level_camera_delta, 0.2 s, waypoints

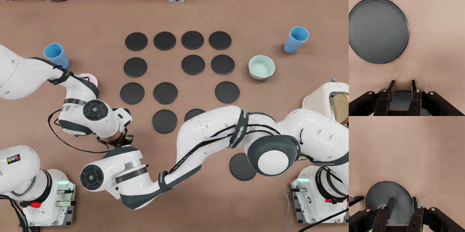R -231 1017 154, 1 98 19, -4 19 -98, 42. L -247 1021 263, 0 100 -3, 100 0 -1, 36. Camera 1032, -1 93 36, 100 2 0

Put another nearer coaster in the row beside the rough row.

R502502510501498500501 L499501500500500500501
